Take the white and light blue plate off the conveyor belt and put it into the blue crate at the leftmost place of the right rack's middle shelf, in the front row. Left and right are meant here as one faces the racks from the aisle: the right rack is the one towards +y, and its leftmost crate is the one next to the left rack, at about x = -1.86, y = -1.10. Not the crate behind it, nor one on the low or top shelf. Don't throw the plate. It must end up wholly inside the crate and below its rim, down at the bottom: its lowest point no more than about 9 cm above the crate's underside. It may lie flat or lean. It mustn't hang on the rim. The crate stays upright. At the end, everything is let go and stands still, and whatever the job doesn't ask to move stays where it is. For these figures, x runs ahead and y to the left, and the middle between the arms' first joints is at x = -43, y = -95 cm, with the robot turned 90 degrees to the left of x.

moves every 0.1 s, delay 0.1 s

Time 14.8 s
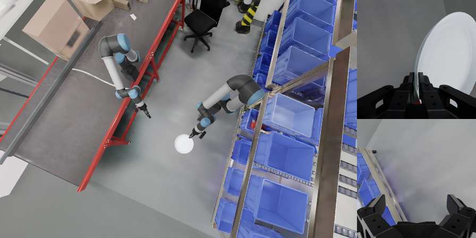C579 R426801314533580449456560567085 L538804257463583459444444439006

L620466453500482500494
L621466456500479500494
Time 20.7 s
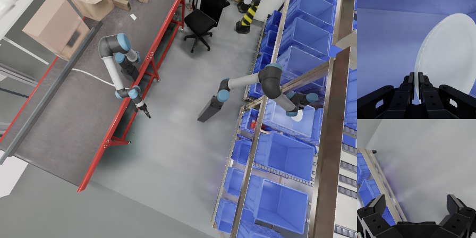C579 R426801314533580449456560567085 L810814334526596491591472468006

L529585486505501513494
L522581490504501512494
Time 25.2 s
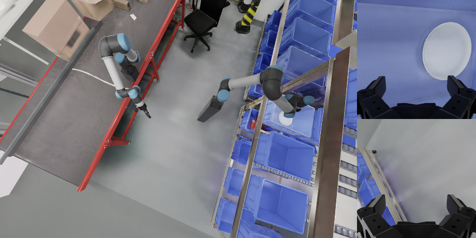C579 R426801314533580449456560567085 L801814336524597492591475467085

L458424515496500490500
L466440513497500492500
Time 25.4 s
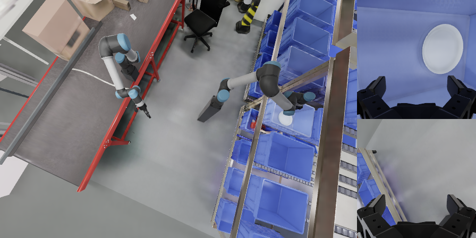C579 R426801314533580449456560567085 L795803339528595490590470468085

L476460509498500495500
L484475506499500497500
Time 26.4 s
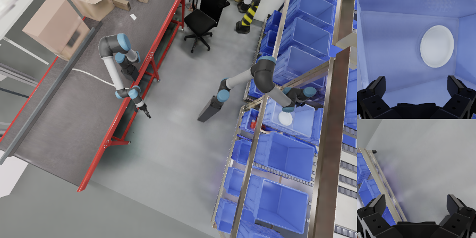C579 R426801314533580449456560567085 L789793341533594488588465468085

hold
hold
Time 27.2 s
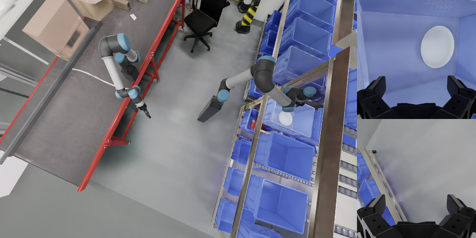C579 R426801314533580449456560567085 L789793341533594489588466468085

hold
hold
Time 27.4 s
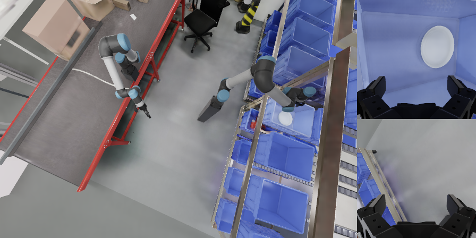C579 R426801314533580449456560567085 L789793341533594489588466468085

hold
hold
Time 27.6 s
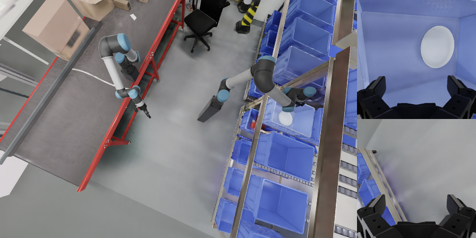C579 R426801314533580449456560567085 L789793341533594489588466468085

done
